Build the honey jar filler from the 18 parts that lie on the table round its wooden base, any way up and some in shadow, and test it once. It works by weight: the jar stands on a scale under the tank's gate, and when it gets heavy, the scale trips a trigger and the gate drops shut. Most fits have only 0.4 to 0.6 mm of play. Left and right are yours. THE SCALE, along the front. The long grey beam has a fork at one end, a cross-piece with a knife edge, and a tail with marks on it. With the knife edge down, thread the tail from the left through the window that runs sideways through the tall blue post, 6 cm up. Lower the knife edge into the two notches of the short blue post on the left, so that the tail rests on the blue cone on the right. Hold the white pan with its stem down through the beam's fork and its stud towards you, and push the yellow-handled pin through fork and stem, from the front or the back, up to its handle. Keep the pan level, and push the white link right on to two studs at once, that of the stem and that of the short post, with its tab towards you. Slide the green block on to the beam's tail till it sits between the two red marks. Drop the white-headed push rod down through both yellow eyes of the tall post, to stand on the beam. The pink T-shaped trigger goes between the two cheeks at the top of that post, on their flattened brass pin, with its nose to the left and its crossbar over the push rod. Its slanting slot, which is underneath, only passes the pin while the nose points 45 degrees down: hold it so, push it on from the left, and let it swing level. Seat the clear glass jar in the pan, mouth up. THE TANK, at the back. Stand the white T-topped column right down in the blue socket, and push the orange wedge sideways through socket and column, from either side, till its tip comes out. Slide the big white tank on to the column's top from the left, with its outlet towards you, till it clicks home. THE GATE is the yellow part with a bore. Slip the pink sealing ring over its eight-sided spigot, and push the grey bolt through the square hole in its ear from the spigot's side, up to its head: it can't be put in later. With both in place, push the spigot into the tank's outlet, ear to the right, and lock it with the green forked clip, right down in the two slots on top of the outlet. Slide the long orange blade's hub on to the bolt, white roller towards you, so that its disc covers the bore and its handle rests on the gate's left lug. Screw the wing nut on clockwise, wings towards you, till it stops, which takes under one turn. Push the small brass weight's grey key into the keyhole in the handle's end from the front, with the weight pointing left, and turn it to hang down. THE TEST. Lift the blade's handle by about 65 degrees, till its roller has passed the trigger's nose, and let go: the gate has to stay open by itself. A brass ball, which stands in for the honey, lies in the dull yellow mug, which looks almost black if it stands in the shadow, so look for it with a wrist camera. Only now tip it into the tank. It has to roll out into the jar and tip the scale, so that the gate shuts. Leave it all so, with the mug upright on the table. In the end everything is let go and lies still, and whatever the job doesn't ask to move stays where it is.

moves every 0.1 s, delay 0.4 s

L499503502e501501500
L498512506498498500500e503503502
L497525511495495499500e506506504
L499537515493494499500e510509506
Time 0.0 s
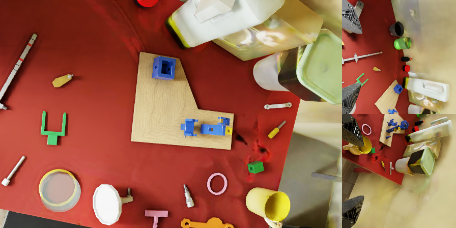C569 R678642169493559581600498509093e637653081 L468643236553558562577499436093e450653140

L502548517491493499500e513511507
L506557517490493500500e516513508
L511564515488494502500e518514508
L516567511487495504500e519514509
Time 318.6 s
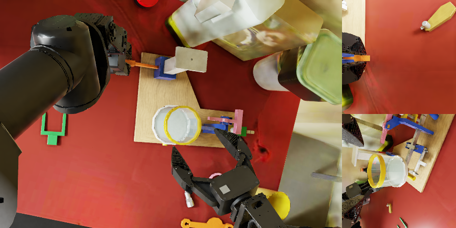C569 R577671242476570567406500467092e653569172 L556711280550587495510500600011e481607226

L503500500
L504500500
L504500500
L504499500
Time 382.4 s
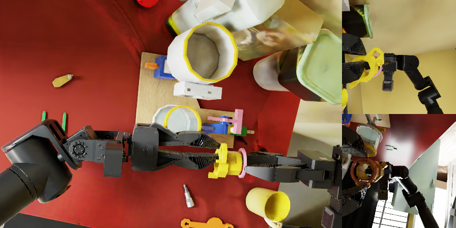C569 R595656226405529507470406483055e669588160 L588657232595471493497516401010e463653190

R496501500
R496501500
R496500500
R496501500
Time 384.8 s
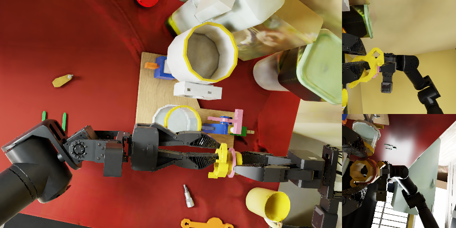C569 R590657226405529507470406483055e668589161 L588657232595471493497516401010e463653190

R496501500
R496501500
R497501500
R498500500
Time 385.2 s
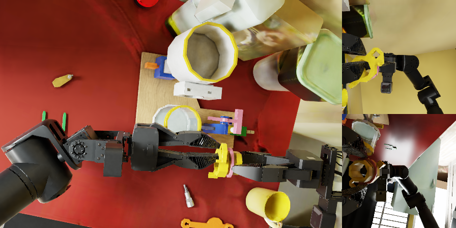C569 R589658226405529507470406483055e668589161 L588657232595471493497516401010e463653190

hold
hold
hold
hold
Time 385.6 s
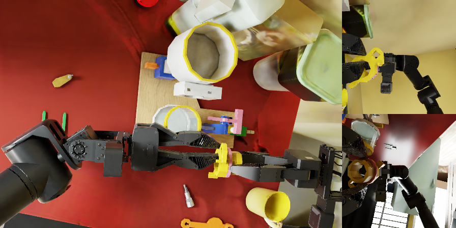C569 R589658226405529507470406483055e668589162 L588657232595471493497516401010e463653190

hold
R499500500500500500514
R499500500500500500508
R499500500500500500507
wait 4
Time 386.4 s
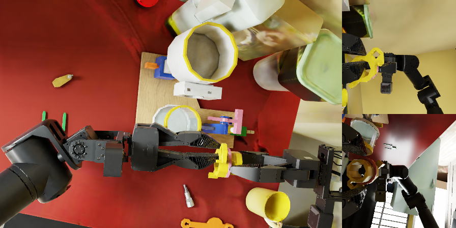C569 R588658226405529507470406483062e668589162 L588657232595471493497516401010e463653190

R506498500
R510497499
R511497500
R520484500500501500477
R530471499500501500477
R523479502501501499482
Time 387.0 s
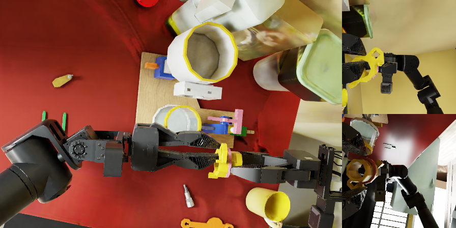C569 R590657226404529507470406483062e668588161 L588657232595471493497516401010e463653190

R509490503501501500492 L499507501
R502502499
R502502499
R502502499
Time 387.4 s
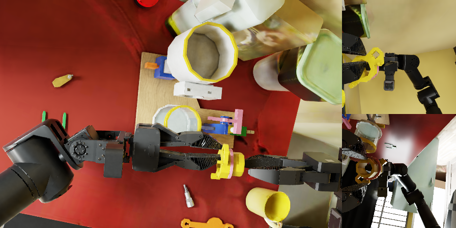C569 R597649226404529507470406482042e670586159 L588657232595471493497516401010e463653190

R502502499
R502502499
R501502499
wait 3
R501501499499501501500e502501497
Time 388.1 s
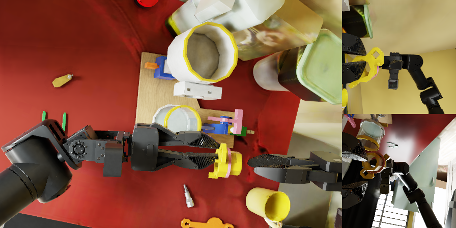C569 R597649226405529507470406483040e670585158 L588657232595471493497516401010e463653190

R504504495498505503500e507502490
R507508490496510506500e513505478
R510512485493516509500e518507467
R512513484490522512500e520510458
R514516482487526515500e520513449
R515519481484530517500e517516443
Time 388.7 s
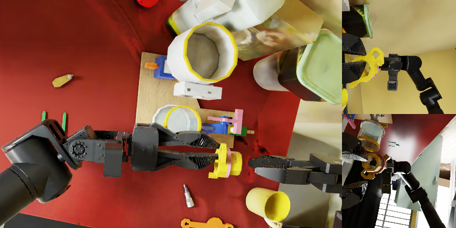C569 R599651224404524517474404489040e674587151 L588657232595471493497516401010e463653190

R515523480480533519500e513518438
R513526478476535520500e507521436
R510530476473534522500e501522436
R502530472472531524500e496524440
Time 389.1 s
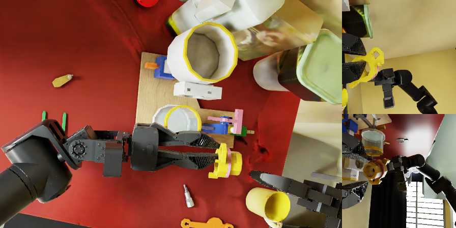C569 R606657219415510551496401514040e680592131 L588657232595471493497516401010e463653190

R494531470472527524500e491523445
R484527469474522523500e488522452
R481520472478516521500e487518461
R478512477483511518500e488516468
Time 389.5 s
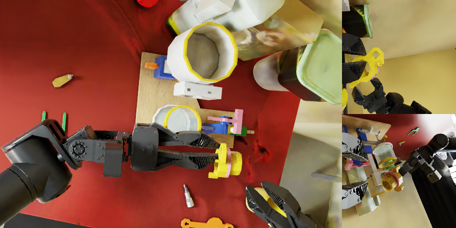C569 R610670210444515581539418542040e680601108 L588657232595471493497516401010e463653190

R485505487490507511500e492510481
R493501495496502504500e497503493
R498500498
hold
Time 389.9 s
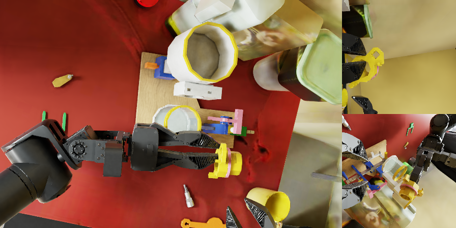C569 R604678201456525586565443550040e677606095 L588657232595471493497516401010e463653190

R501498502
R500498502
R500498502
hold
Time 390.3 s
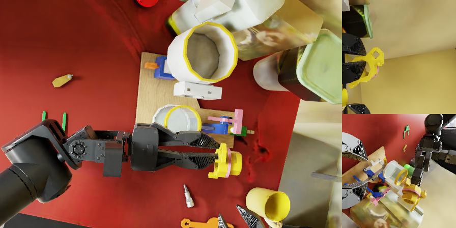C569 R603679199456527586568448551040e676608091 L588657232595471493497516401010e463653190

hold
R505506500497504501500e498503495
R515523496489513506500e491511484
R519544488480522513500e481522471
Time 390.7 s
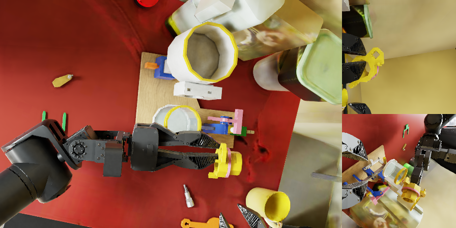C569 R603678199456527586568447551040e675609090 L588657232595471493497516401010e463653190

R508557476474525518500e473532465
R486556469473522522500e469535468
R467543470477516523500e471533476
R468524481486509517500e479523486
R482508493495503508500e491511495
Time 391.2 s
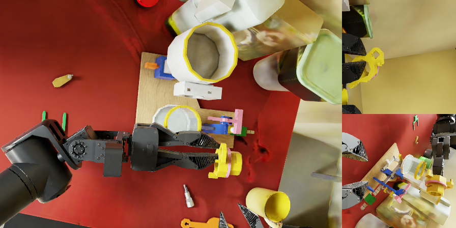C569 R610695195475544586587471541040e669615083 L588657232595471493497516401010e463653190

R495501499
hold
hold
hold
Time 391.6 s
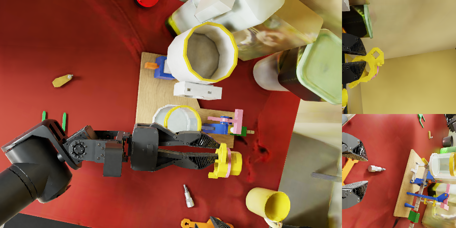C569 R600707186476557578595500530040e661624075 L588657232595471493497516401010e463653190

R498505503499501500500
R497510507
R496511510
R496511511500502500500
R496511510
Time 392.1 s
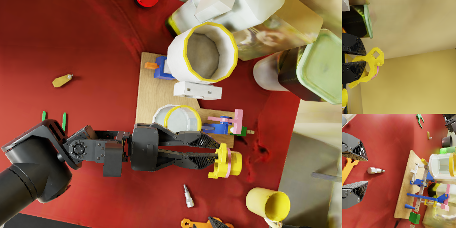C569 R599708187476558578596500530040e660627075 L588657232595471493497516401010e463653190

R497506507
R497506508
R496508510
R496509512
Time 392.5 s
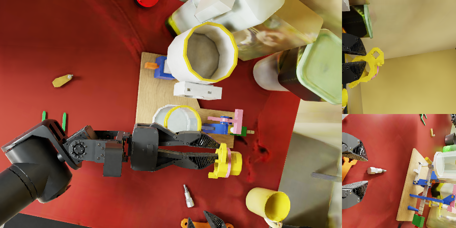C569 R598712190477558578596500528040e656633076 L588657232595471493497516401010e463653190

R498505508
R498503506
R498503505
R498502503500500500460
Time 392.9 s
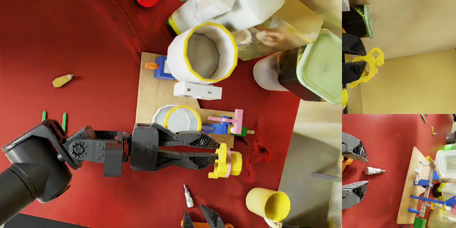C569 R597715193477558578596500528040e654637077 L588657232595471493497516401010e463653190

R499501501500500500460
R499501500500500500469
R499500500500501500485
R499500500500501500485
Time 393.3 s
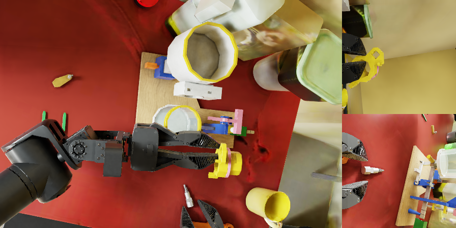C569 R597716195477558578596500528031e652639078 L588657232595471493497516401010e463653190

R499500500500500500485
R499495500
R499489500
R500472501
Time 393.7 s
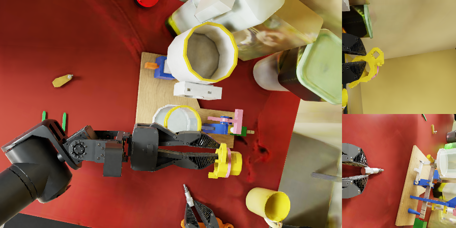C569 R597716195478558578596500527016e652639078 L588657232595471493497516401010e463653190

R504458503
R503468504
R503487503
R504499501
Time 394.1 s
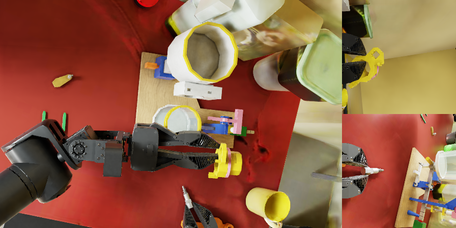C569 R596712194477559577596501528016e653638077 L588657232595471493497516401010e463653190

R504498502
R504498503
R502498502
R502499501
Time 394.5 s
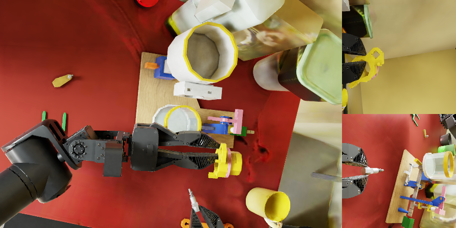C569 R595705194477558578596501528016e656634077 L588657232595471493497516401010e463653190

hold
hold
hold
hold
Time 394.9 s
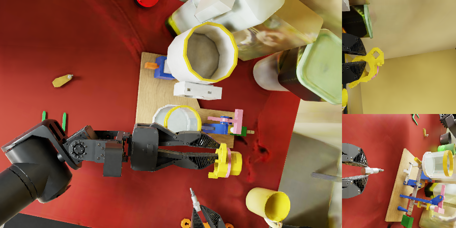C569 R596704195478558578596500528016e656634077 L588657232595471493497516401010e463653190

L501500500501499500491e499500500
L502502500503498501491e499501499
L504504500505496502491e499502497
L505505502508493503491e500503495
L506505502510492503491e500504494
L505505503511491502491e501505493
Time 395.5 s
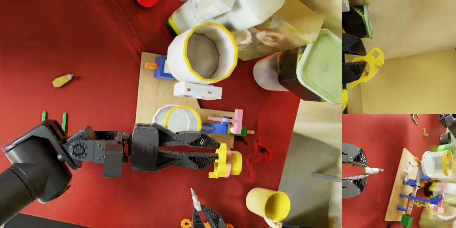C569 R596704195478558578596500528016e656634077 L588658232596472493498518402010e463653189

L505504503513490502491e502506492
L504503502515489501491e501506491
L502500503516489500491e501506491
L500499502516489500491e501506490
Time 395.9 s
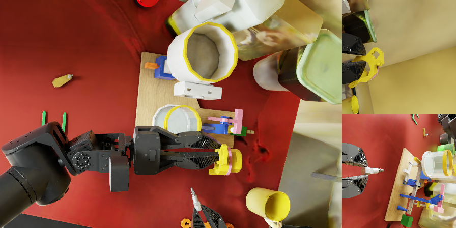C569 R596704195478558578596500528016e656634077 L590661233597477501509534406010e463655187

L499497502517489499491e500505490
L498496501516490498491e501505490
L497495500515491498491e501505491
L496495498514492498491e500504491
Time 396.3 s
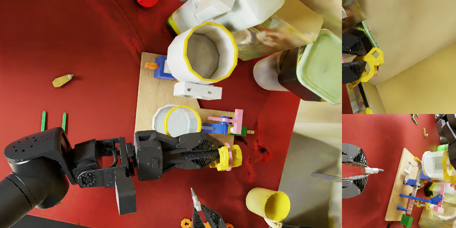C569 R596704195478558578596500528016e656634077 L591663234597478510521553418010e463656184

L496495498513494498491e500504492
L496495498511495498491e501503494
L497495499508496498491e501502495
L498497498504498498491e500501497
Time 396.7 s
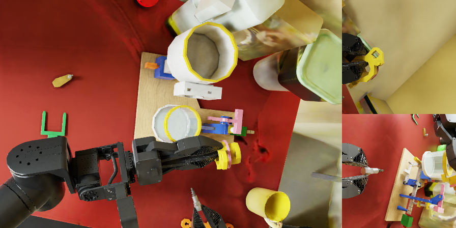C569 R596704195478558578596500528016e656634077 L590662233595473517531569435010e463658180

L499497499e501501499
hold
hold
hold
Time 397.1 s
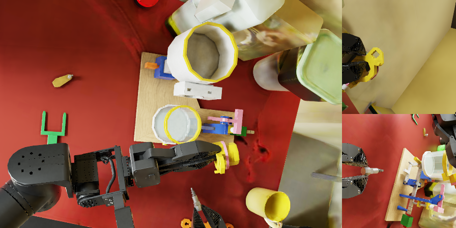C569 R596704195478558578596500528016e656634077 L588661232593469518536575445010e463659178

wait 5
R501500501499499500490e502499502
R506502501499496499490e509494505
R514502504500492499490e518485511
R524504506500489498490e526477516
R532501509500486496490e531470522
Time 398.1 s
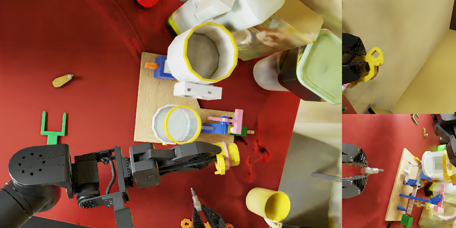C569 R597705195476559577596500529016e659632079 L588661232593469518536575445010e463659178

R537493514500483496490e533463528
R539483521501481496490e533456535
R540471527502479495490e531451540
R535458531502477495490e525447544
